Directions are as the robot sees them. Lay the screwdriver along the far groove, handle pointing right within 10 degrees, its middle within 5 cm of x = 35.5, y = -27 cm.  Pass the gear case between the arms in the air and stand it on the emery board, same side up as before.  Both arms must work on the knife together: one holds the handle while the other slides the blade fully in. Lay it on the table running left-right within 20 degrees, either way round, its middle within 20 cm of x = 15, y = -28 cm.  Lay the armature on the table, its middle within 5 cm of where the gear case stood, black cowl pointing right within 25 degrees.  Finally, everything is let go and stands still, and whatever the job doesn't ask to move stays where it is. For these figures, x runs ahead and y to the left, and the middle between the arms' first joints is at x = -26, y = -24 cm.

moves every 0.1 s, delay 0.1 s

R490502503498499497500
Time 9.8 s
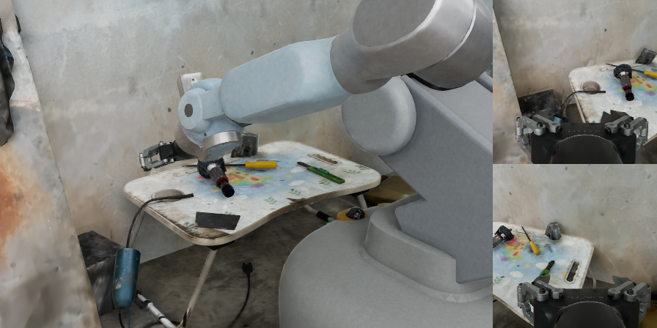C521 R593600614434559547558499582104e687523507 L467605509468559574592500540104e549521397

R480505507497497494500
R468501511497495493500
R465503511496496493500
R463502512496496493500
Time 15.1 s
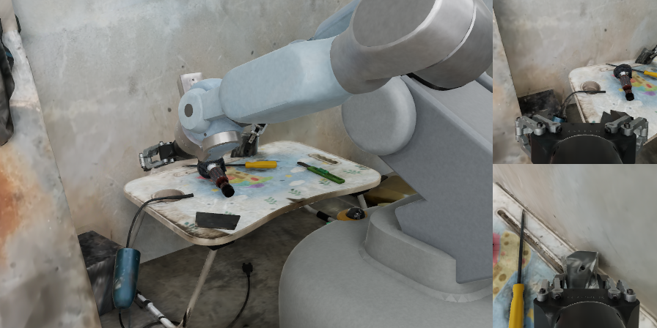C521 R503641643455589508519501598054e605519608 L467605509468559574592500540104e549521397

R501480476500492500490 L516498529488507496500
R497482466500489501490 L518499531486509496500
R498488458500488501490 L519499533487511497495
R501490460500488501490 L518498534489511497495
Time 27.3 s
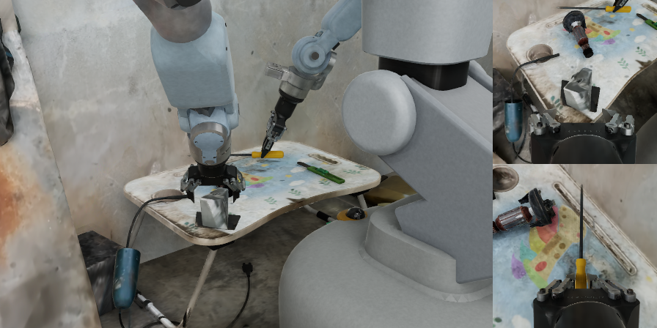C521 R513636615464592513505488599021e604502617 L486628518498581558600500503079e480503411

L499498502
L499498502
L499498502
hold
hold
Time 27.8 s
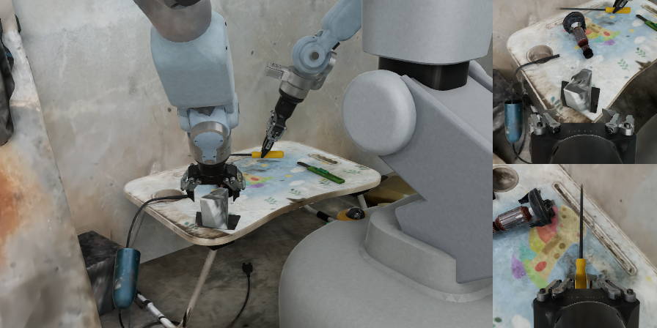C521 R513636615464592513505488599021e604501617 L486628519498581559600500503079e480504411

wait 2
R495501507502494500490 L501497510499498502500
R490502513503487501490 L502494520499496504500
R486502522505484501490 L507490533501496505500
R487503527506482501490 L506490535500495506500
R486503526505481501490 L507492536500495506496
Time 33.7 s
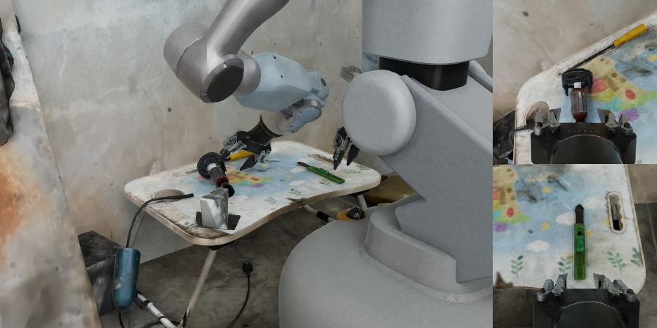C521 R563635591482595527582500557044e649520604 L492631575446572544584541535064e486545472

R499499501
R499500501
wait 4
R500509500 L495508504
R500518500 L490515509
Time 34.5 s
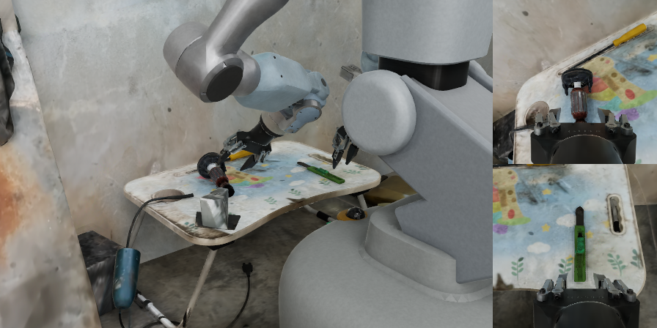C521 R562635592481594527582500557044e649520604 L492631575447572544584541535064e486545473

R502522500 L485520511
R503521500500499500500 L484521512
R502517500 L485518509
R502514500 L488515508
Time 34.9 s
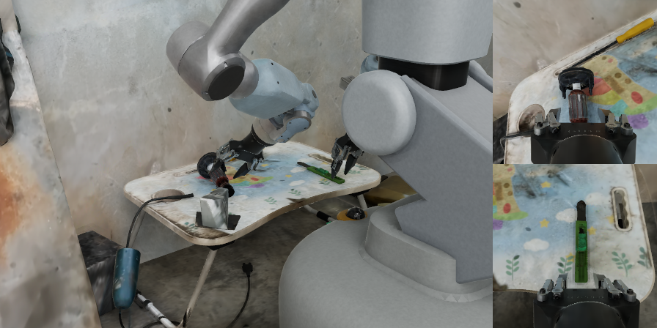C521 R562642592480594527582501558044e647522603 L487639579447572544584540535064e487545476

R501508500500500499460 L494508505500501500460
R501504500500500499460 L498503502500501500460
R501501499500500500465 L499500500500500500460
R501501499500500500477 L500500500500500500465
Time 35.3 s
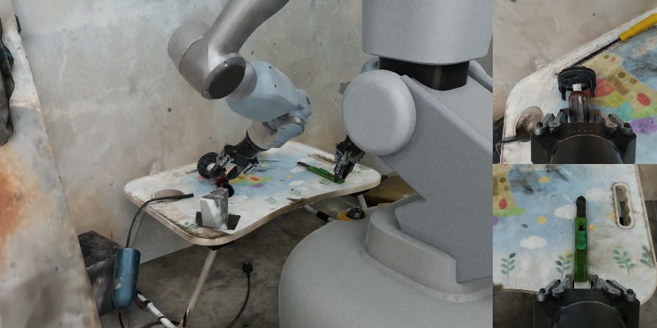C521 R563645592481594527581500558024e646524602 L485641581447572544585540535036e487545478

R501501499500500500477 L500500500500500500465
R501501499500500500477 L500500500500500500465
R501487499 L500493500
R501473499 L500486500
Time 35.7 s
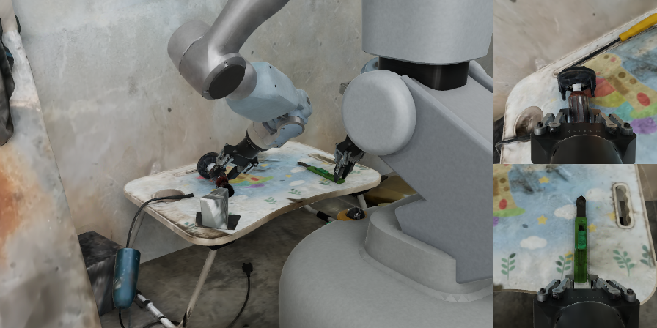C521 R563644592481594527582500558024e647523602 L485641581447573544585541535036e487545478

R498477500e510494500 L499482502
R495489501e506500498 L499483505
L498485506
L498487505e492493505
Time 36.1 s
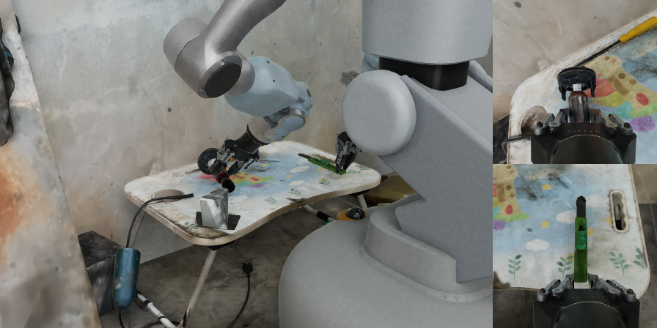C521 R563638591481594527581500558024e649521603 L485638580447573543585541534036e486544477

R499499501 L497486505e491492506
L497486505
L499488504
L500493503
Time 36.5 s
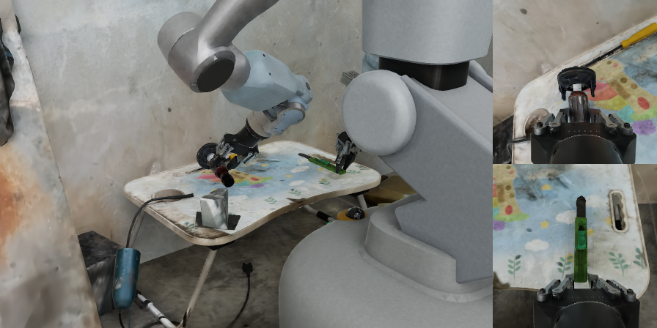C521 R563638592481594527581500558024e650521603 L485634580447573543585540535036e483542478

L499494504
L498495504
L498495504
L498495504
L498495504
L498496503
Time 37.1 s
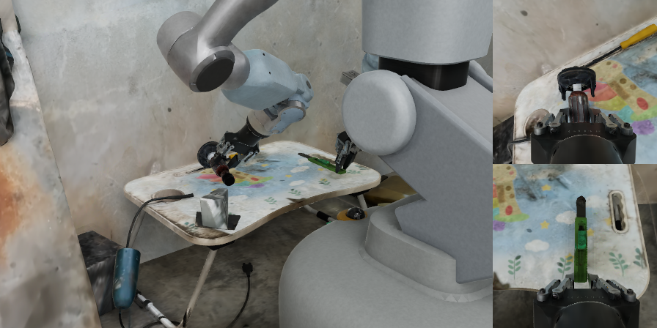C521 R563638592481594527581500558024e650521603 L485633580447573544585540534036e483542477

L499497502
L499498501
hold
hold
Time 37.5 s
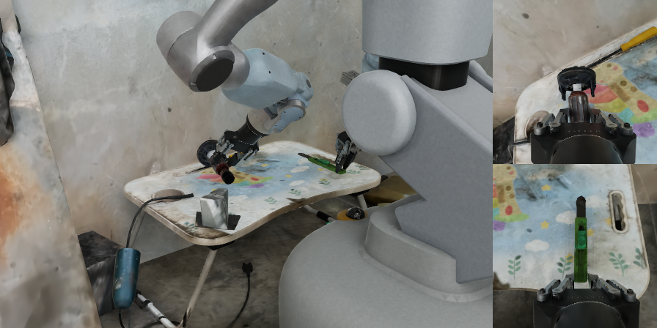C521 R563638592481594527581500558024e650521603 L485633581447573544585540535036e482542478

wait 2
R496500504500494500490 L504499510500506500490
R492501508500488500490 L509497520500513500490
R489501515500484500490 L512496527500517501490
R488502517500482499490 L512497528500518501490
R488501519501481499490 L513499529500519500490
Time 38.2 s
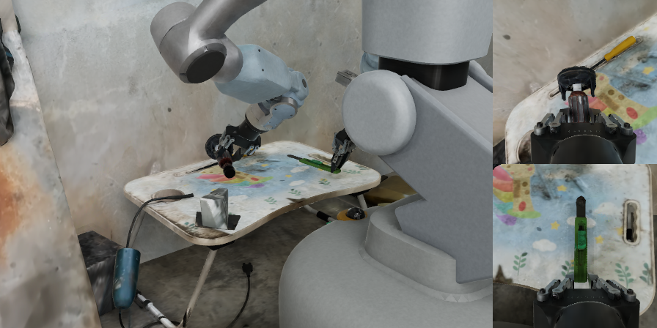C521 R559638594476595522569501572024e649518605 L489631589456572554590540519036e479538481

R488502518501481500490 L511499529499519501490e484479521
R490502517501481500490e498491506 L510500528499519501490e485478523
R491502518501481499490e496491506 L511500530500519501490
R490502517501481500490 L511501529500519501490
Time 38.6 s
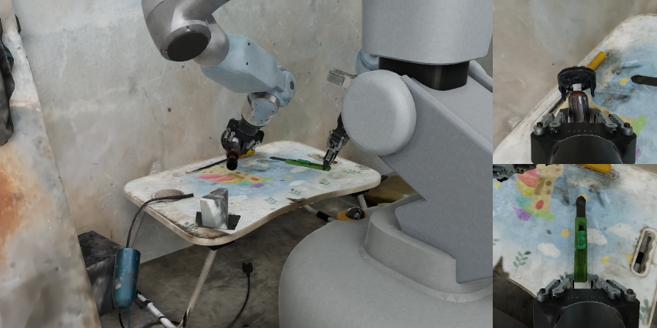C521 R554639599471594514545501589024e647514608 L494631601473573563591540493036e474531488

R488502519501481500490 L511503528500519500490
R490503516500481499490 L510504529500519500490
R488502517501481500490 L509505530500519501490
R489502518501481500490 L509505530500519501490
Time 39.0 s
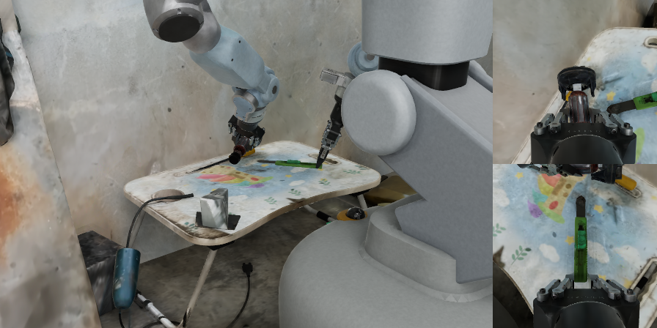C521 R549639603468594506522501598024e644510611 L499632611490573568587540471036e472525496

R490502517500481499490e476485512 L509506529500518501490
R489501518501481499490e473485512 L508506530500518501490
R488501519502480500490 L508506530500518501490
R489502518501480500490 L505511528501516501490
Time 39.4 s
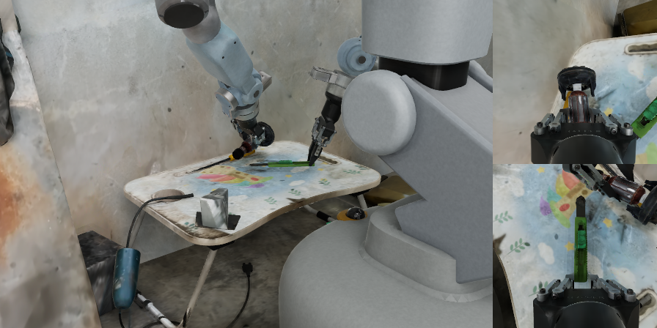C521 R544640609467594496489501599024e635505616 L505634625512573568573540445036e475522509

R489502519501481499490 L503517526500514501490e528511526
R488502521501481499490 L499521514499507501490
R487502520501481500490 L496519506
R488503522501481500490 L496512500500499500523
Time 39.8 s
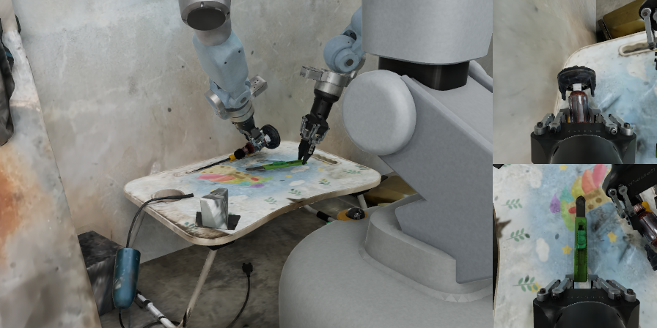C521 R539640613469594486461501592024e624502618 L507639634522572566563541434036e483524518

R488504521501481499490 L500506499500500499523
R491510518502487499490 L501502500500500499521
R494515514502493500490e484515493 L499504497499500500507
R501512507500497499490e495512495 L498496489
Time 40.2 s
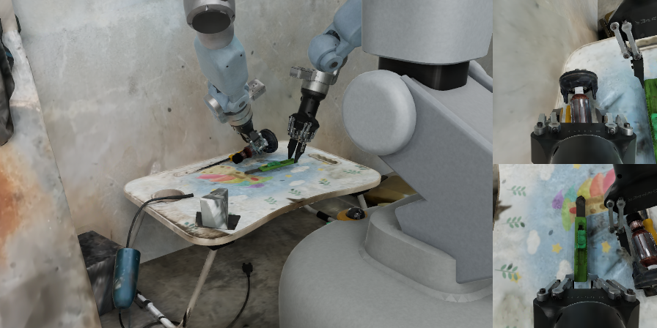C521 R534643619473594481441500581024e613503617 L507640635522572566563542434057e484525517

R501505503 L496488481
R500501502 L497485473497501498496e473491475
L504486469494502496500e475491475
L514494469490502492486
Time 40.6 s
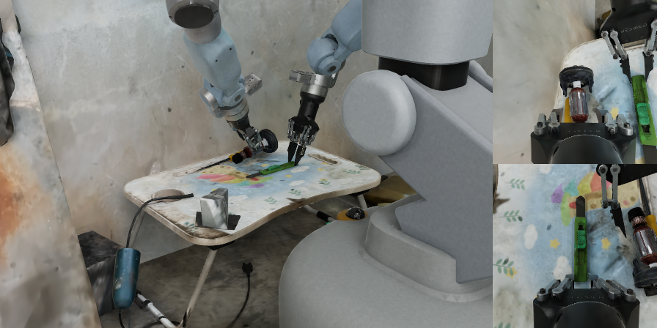C521 R534645620474594480440500580024e612506616 L504636627522574564563539433056e477522512

L519502469488503490488
L518507472488503491481
L512509476488503493487
L510508481490502494491
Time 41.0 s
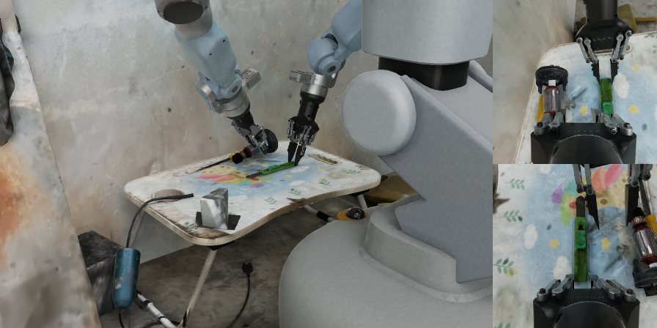C521 R534645620474594480440501580024e612506616 L512636616534579551564520425038e473520509

L504506490495501497500
L504506489495501498488
L506507488495501497488
L506506489495501497492e503506498
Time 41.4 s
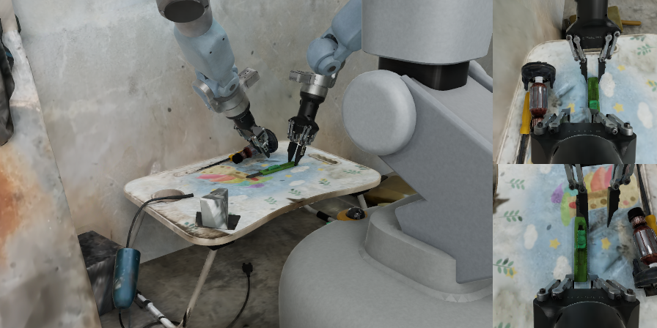C521 R534645620474594480440501580024e612506616 L514637612539581544563512423030e474519510

L504506489495500497500e503506497
L505506490496500497500
L505506491496500498500
L505506491496501498500
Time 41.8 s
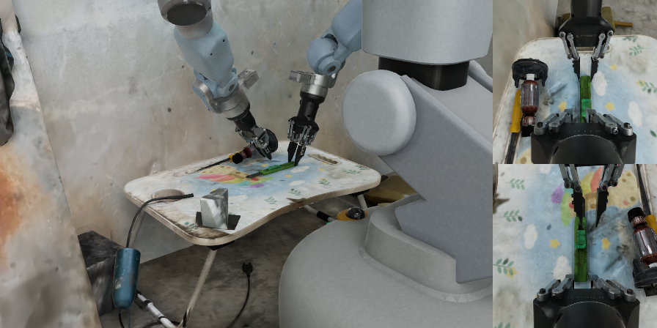C521 R534645620474594480440501580024e612506616 L516638609542582539562505422022e475520509

L506505491496501497500
L502505493
L501505495
L502504496
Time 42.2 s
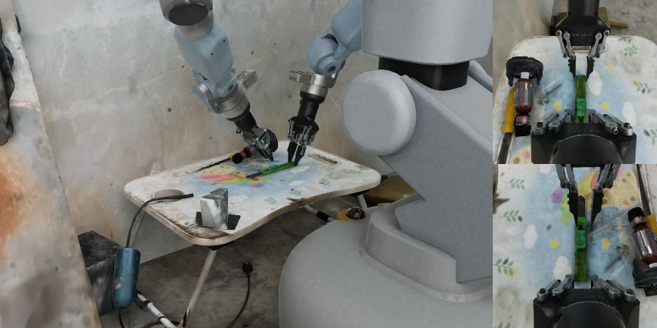C521 R534645620474594480440501580024e612506616 L517638607545582536562501421022e475521510

L502504496
L502504496
L501503497
L501502498
hold
